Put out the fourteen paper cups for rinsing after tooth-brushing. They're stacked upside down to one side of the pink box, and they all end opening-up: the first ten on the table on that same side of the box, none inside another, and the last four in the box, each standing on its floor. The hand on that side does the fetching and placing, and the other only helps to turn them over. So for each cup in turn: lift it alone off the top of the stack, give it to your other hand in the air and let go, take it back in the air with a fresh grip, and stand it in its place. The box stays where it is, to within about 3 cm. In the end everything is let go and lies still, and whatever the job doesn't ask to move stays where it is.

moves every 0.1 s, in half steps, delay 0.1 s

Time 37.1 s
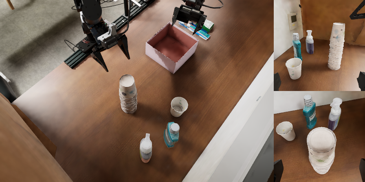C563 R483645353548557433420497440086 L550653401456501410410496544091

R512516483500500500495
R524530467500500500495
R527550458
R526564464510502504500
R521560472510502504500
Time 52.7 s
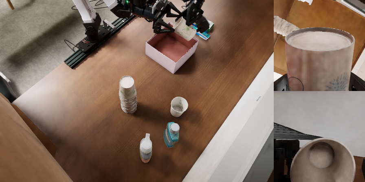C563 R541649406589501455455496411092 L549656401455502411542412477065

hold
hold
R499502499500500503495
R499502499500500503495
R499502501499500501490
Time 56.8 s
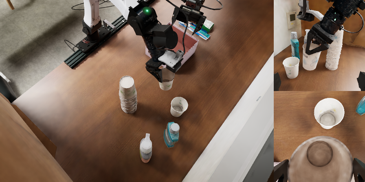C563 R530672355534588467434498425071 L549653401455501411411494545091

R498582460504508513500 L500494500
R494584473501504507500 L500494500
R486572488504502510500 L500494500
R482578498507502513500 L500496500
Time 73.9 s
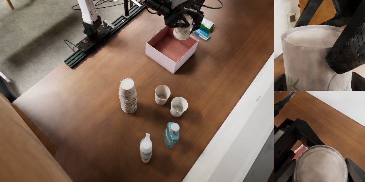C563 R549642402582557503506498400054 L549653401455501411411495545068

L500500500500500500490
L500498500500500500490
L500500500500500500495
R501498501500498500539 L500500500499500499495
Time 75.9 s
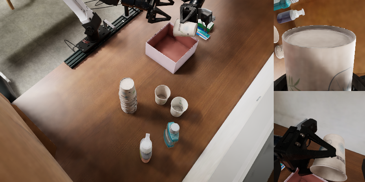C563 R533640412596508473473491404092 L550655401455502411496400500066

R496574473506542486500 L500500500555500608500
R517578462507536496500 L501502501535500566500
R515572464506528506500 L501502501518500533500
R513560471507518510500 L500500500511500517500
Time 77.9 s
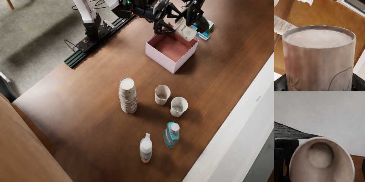C563 R542650406589501454454496411092 L549656401455502411542412477066

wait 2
R500502500500500500495
R500502500500500500495
R500502500500500500490
R500502500500500500490
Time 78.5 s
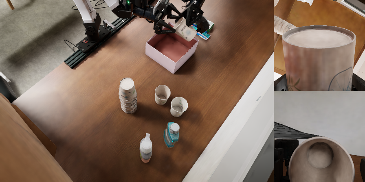C563 R542650406589501454454496411085 L549656401455502411542412477066

R500500500500500500490
R500502500500500500490
R500500500500500500490
R500502503500500500490
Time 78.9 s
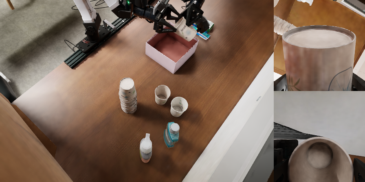C563 R542650405589501454454496411071 L549656401455502411542412477066

R500500503500500500495
R500502503500500500495
R499500501500500500495 L500502500501500501527
R500500500500500500505 L500502500501500501527
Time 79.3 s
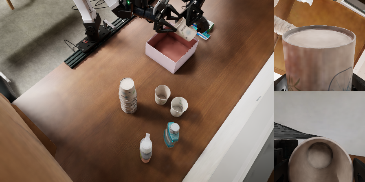C563 R542650405589501454454496411071 L549656401455502411542412477071

R485502473 L500502500501500501515
R472502447
R469502447
R467504451
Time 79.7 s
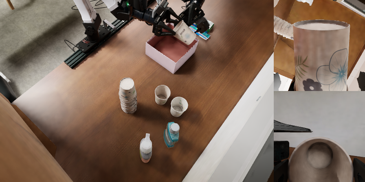C563 R540650399588501452452496412071 L549656401455502411542412477091

R467510448501492504500
R473512460501494504500
R488520476508494517500
R499528484516494529500
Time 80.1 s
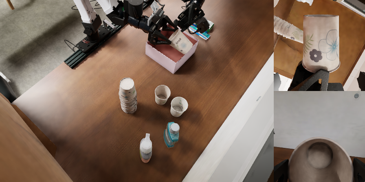C563 R536653389587507451452496413071 L549656401455502411542412477091

R506518475520498533500
R514492468516500526500
R516492468516502526500 L500500500480500458500
R518510467518504530500 L500500500458500418500
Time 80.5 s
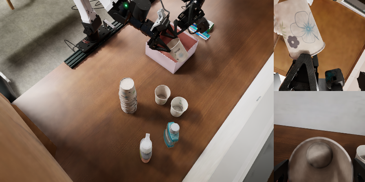C563 R537658385582533454452497412071 L549656401455502411539411478091

R518524464520504536500 L500500500441500382500
R517524462520504536500 L500500500433500365500
R518518461519504534500 L500500500427500357500
R518518461518504533500 L500500500425500351500
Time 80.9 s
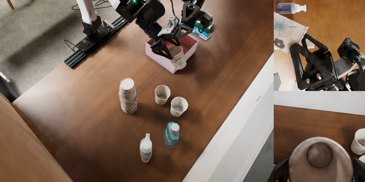C563 R540665379569559458451497413071 L550655401456502410483402506091

R518520461518504533500 L500500500423500349500
R518524461519504534500 L500500500422500348500
R517526462517504536500 L500500500422500348500
R515528464517506536500 L500500500422500348500
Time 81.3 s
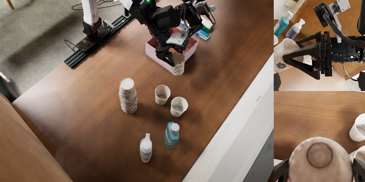C563 R543670374552578466449497414071 L550653401456502410425444536091

R512532466516506534500 L500500500443500388500
R511538465515506533500 L500500500464500430500
R506556469508504520500 L500500500481500463500
R504566472501504510500 L500500500491500481500
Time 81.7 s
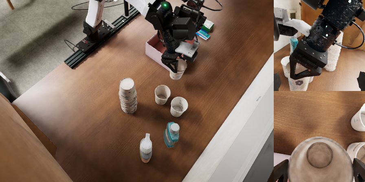C563 R545676371537589474449497414071 L550653401455501411411488544091

R496568482 L500500500495500489500
R485558493501502507500 L500500500496500493500
R479562498504500510500
R482558498503500509500
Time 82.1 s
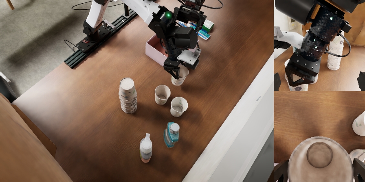C563 R548683368538589473448496415071 L549653401455501411411495545091

R483558500503500509500
R480556502504500510500
R480550502503500509500
R483544502503500509500
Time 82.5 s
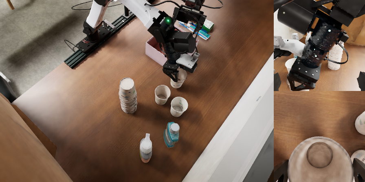C563 R547688368537589473448496415071 L549653401455501411411496545091

R482542501503500509500
R482544501503500509500
R482544501503500509500
R482540501503500509500
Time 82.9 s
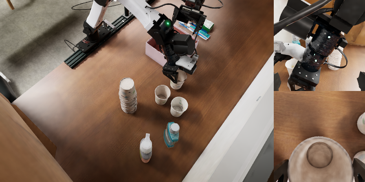C563 R548691368537589473448496415071 L549653401455501411411496545091

R482534501503500509500
R482528501503500509500
R482526501503500509500
R482526501501500507500
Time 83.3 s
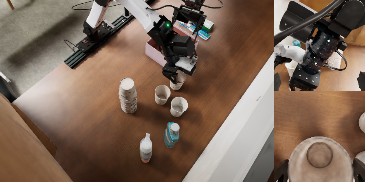C563 R547692368537589473448496415071 L549652401455501411411496545091

R482526501501500507500
R484520501501500507500
R492510500
R494504500
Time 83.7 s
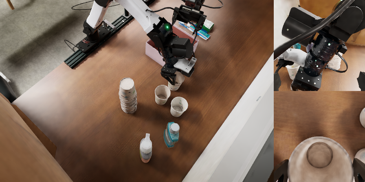C563 R546695368535590474447496415071 L549652401455501411411496545091

R496502501
R496502501
hold
hold
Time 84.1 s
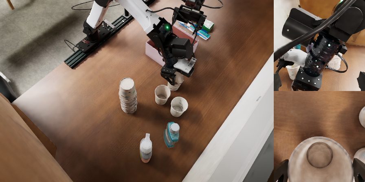C563 R545695368534590474448495415071 L549652401455501411411496545091

hold
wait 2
R500500500500500500515
R500500500500500500515
R504468499496500493510
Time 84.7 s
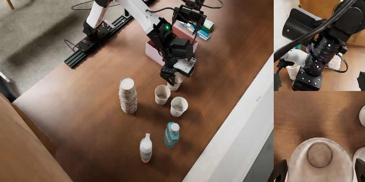C563 R545695368534590474448495415081 L549652401455501411411496545091

R507436496493500487500
R507406496488500481500
R510374493484500474500
R496352490484502474500
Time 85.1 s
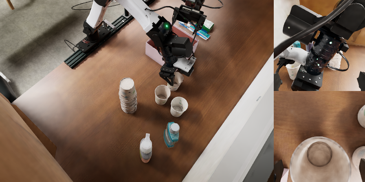C563 R545690368537588472448495415086 L549652401455501411411496545091

R478350488485504478500
R448358480486510480500
R433358473482512475500
R416360472481514474500
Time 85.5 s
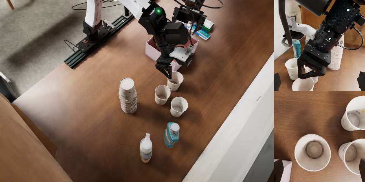C563 R539675366541585467444495417086 L549652401455501411411496545091

R404374478482514478500
R413400484485512481500
R421420487486510483500
R430434490488510484500
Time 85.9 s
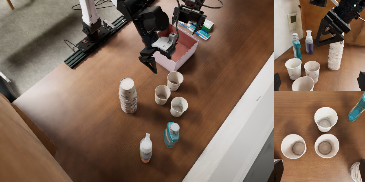C563 R521657361545577454434493425086 L549652401455501411411496545091

R458450496490504487500
R456454495491504484500
R445458494489504483500
R427456490486508480500
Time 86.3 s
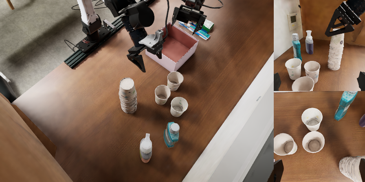C563 R511654358544574449430493429086 L549652401455501411411496545091

R455454496486504483500
R456464497488502484500
R448478494489502483500
R434486491489506483500
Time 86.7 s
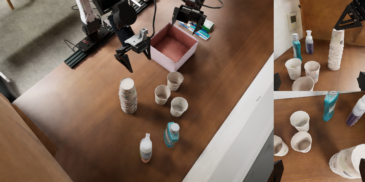C563 R501652356545569443425494434086 L549652401455501411411496545091

R456478497488502484500
R469476502489498486500
R473478501489498486500
R470480501490500487500
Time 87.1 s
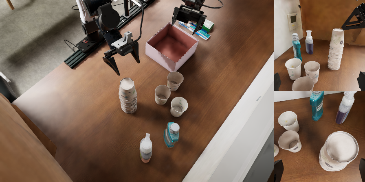C563 R491653354545565438421495438086 L549652401455501411411496545091

R477478502489498488500
R486476502490498490500
R490476504490496490500
R491476503490496490500
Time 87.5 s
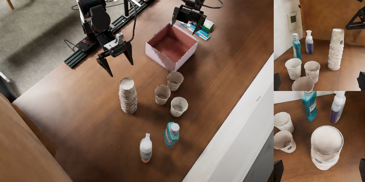C563 R486654353545562436420496441086 L549652401455501411411496545091

R491476503490496490500
R493476504492496491500
R493476504492498491500
R498474504492496491500
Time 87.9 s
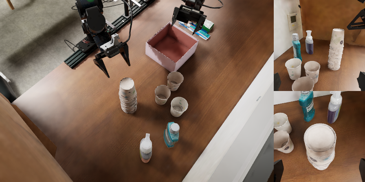C563 R483655352545561434419497442086 L549652401455501411411496545091

R504474504492496491500
R508474506492494494500
R508474506492496494500
R508474506492496494500
